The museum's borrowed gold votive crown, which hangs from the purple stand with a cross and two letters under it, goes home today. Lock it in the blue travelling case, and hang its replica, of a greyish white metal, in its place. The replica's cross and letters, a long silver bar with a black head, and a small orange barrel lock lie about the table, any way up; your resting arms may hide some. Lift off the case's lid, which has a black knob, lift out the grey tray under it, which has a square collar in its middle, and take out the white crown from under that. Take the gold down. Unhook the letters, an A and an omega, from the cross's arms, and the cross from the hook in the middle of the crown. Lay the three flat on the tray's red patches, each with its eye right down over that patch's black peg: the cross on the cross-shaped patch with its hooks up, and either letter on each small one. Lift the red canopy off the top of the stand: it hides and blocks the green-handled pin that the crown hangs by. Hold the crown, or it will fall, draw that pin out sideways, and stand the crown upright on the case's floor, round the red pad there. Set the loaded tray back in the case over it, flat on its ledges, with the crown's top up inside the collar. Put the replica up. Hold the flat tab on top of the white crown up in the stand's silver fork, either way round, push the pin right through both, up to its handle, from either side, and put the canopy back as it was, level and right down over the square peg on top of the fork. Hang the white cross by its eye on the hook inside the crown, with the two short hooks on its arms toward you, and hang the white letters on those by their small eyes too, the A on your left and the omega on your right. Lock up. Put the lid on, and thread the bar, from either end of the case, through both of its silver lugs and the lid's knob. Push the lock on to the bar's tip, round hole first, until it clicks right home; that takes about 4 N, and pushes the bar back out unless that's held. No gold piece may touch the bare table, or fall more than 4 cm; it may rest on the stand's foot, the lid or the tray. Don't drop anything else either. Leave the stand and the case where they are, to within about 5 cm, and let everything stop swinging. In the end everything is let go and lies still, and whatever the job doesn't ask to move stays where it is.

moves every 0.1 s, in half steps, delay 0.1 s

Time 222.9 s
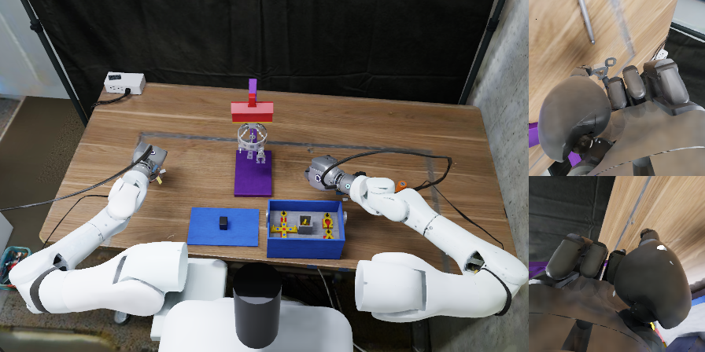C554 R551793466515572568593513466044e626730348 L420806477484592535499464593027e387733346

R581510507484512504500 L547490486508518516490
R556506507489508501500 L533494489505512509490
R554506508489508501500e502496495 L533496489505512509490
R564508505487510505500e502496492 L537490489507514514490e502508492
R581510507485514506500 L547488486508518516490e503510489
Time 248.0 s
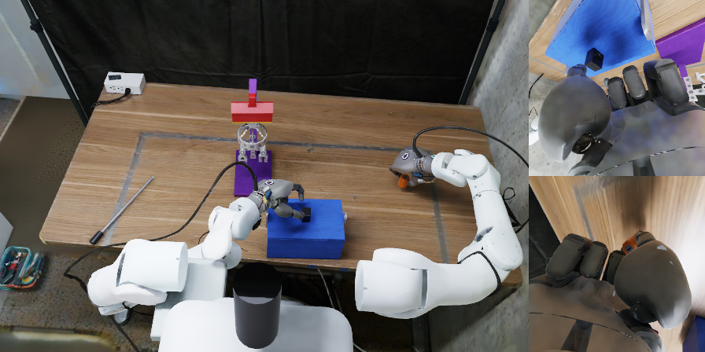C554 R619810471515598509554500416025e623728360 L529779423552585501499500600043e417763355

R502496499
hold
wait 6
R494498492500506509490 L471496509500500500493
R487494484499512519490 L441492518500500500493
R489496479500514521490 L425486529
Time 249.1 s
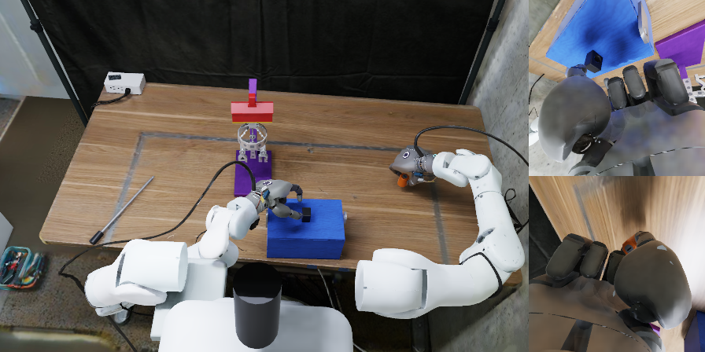C554 R617808470510599509552502415025e624727358 L526780423552585499500501600041e414761353

R491496478499514519490 L421492522504488500500
R490496476496514518490 L418500512504480500500
R486494478496514518490 L421510497499480498500
R492496484499510512490 L445510495497486499500
R491498482498510513490 L443510499500488500500
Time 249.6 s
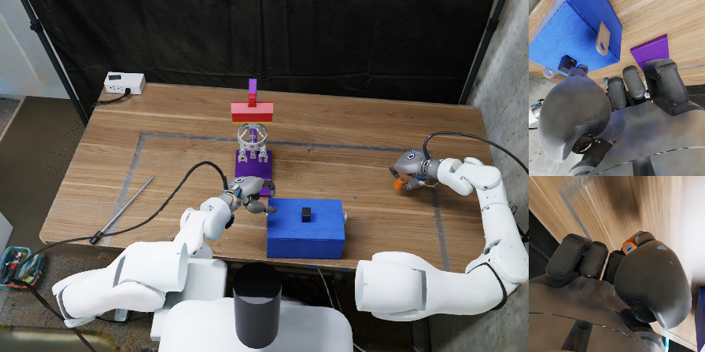C554 R614806465495600507540509409025e626728352 L508779426552585506489500599039e401753344

R486496478495512516490 L436510498502486499500
R485494476496512518490 L420514499501484502500
R492498481498508513490 L444510496498490501500
R492500481495510512490 L442510497500490500500e483472439
R487496480494512514490 L434512499502488499500e486468426
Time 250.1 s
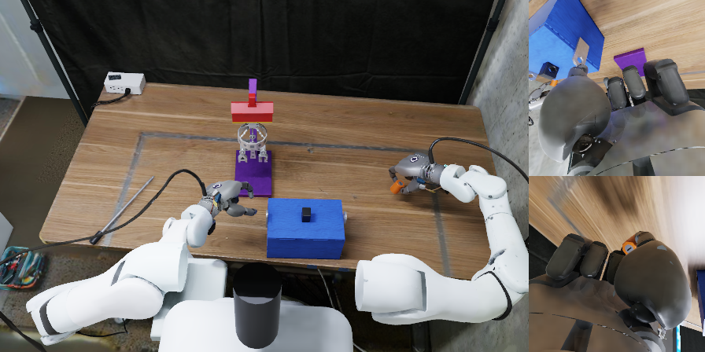C554 R611805460482598505531511405025e627728346 L494782426552584512479499598039e394745332

R483494477493512517490 L420520499500484500500
R490498481495508512490e498512479 L438518499498488501500
R491498482495510512490e498514479 L438518499498490501500
R483494482493512517490 L431518498500488500500
R482494475491512518490 L418522498501484502500
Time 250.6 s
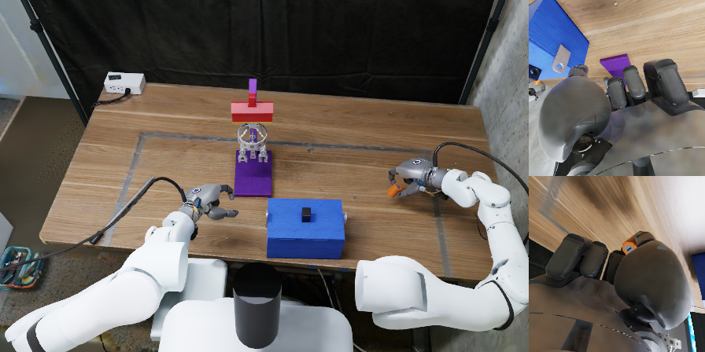C554 R607803456470595502520509402025e627729341 L480784427552584517470499595039e392739317

R490498481495508512490 L440518498500488500500
R491498482495508512490 L442518497498490501500
R487494480492512515490e497512477 L433518497500490500500
R487494475491512516490e495516473 L420520499500486500500
R486496482494508514490 L438518499498488501500
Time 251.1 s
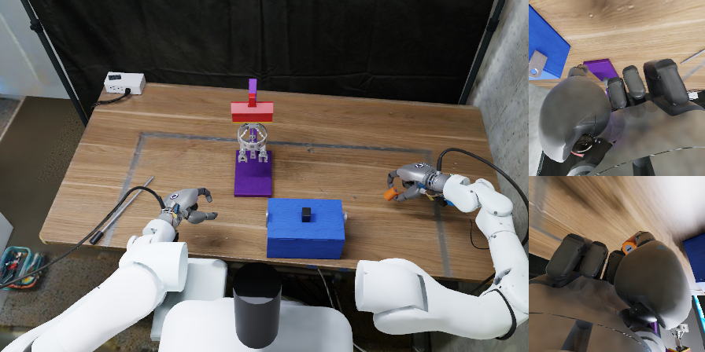C554 R604801450457590500510505401025e628729336 L464788426550583523461498592039e394734304

R489496483494508514490 L442516497500490500500
R485494481491510516490 L436516498502490499500
R483494477489512517490 L419522497500486500500
R489496483493508513490 L441516500498490501500
R490498481493506513490 L443514499500490500500
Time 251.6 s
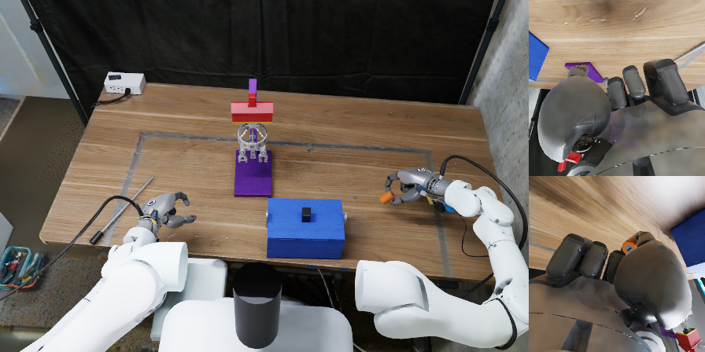C554 R600799446445583498502498400025e627731331 L449792426548583527453498588039e397731295

R486496478491508516490e494512480 L436514500502490499500
R485494476489510517490e494514476 L421522497499486498500
R489494483493508513490 L443516499500490500500
R489494483493508513490 L443514499500490500500
R485494481489508517490 L436514500500490500500
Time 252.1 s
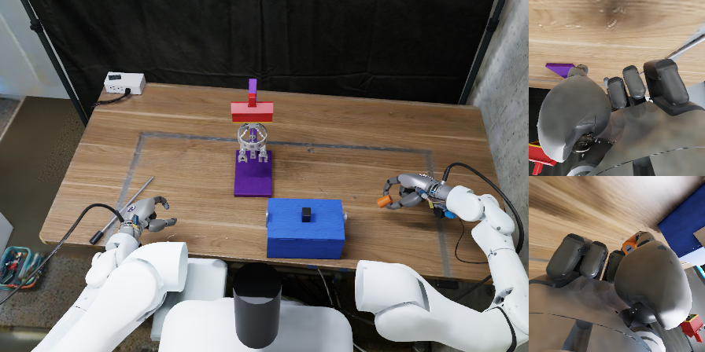C554 R597798441435576496496491400025e627732327 L434796426547583532446499584038e399729290

R482496475488508520490 L420520499500486500500
R489498483493506513490 L444514500500490500500
R489498483491506514490 L445514500500490500500
R485494481489508517490 L439516501502488499500
R484494479490508519490 L423520500502484499500
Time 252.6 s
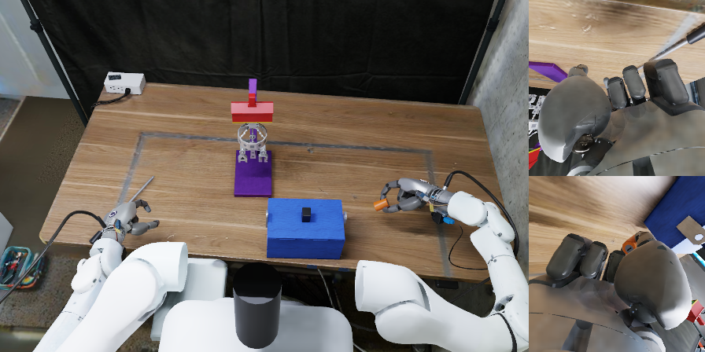C554 R593796437424565494492482402025e626733323 L420800425544582535439499579038e401729288

R489498483493506513490 L444514500502490499500
R489498483491506514490 L445512502502490499500
R485494481489506517490 L437516501502486499500
R484496479488506520490 L426522501502484499500
R490498485491506514490 L448514500502490499500
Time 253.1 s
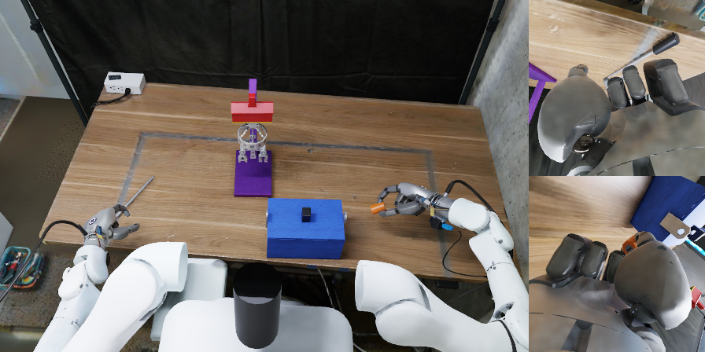C554 R590794432415553493490472404025e626734320 L404805425541582541430499572038e403731288

R492498484491506514490 L446514501502488499500
R488496481491506518490 L438518503502484499500
R487496480488506520490 L426522501502482499500
R493500486491504514490 L446514501502488499500
R492498489493504513490 L454514502502488499500
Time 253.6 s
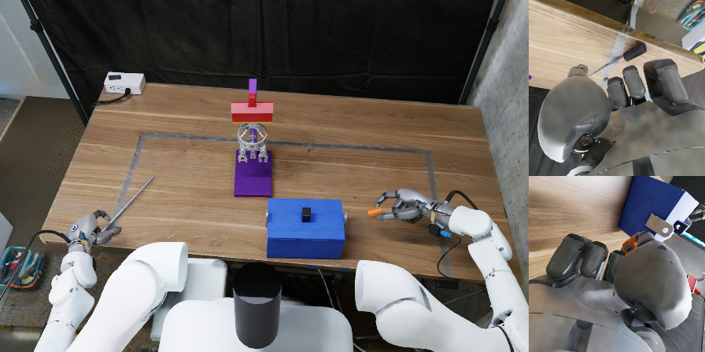C554 R587793428409540493491463408025e624735317 L389810424536581546422499563038e404734289

R492498489492504515490 L456516503501486497500
R493500488491504514490 L456518503501484497500
R495502491494502510490 L465516503502488499500
R495502491496502509490 L474512502502490499500
R497502495497502506490 L480510501499492498500
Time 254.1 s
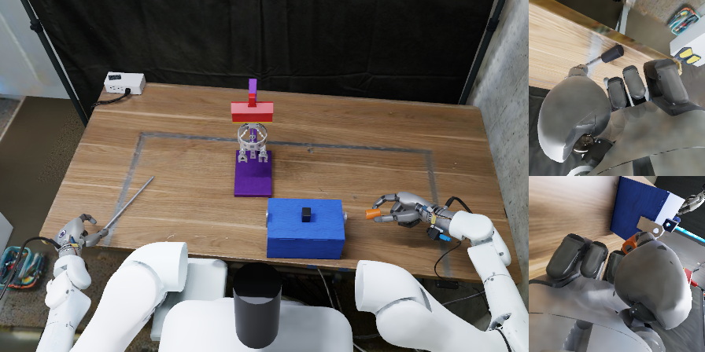C554 R585792425405530493493457410025e624736316 L379813424532580550416499555038e405738290

R497502495497502506490 L486506503499494498500
R495502491494502510490 L493502504
R494502489491504514490
R493502488492504515490
R493502488492504515490
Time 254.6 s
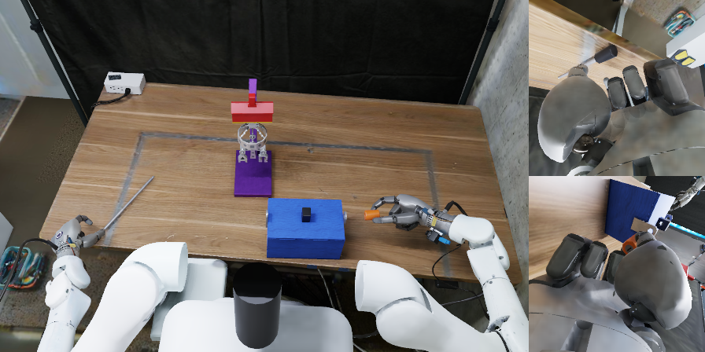C554 R583791424402521493496453412025e623737315 L377814424531580551414500552038e406739291

R494504489493502513490
R497504495497502506490
hold
hold
hold
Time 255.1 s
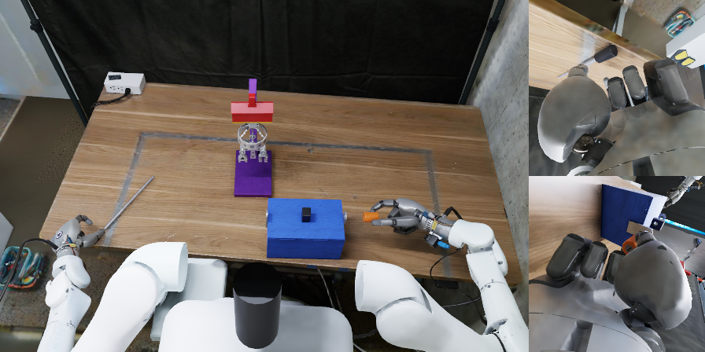C554 R582791422401514494498450413025e622739314 L377814425531580551414500552038e406739291

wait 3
L500506500
L500512500
L500514500
L501512502503500501500
L501512502
L503514501
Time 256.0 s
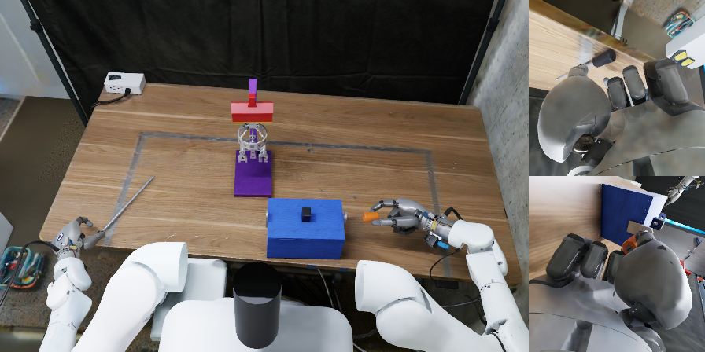C554 R582791422401514494498450413025e622739314 L376817424530580552414500551038e406740292

L503514501
L501514502
L501514502
L501514502
L503512501
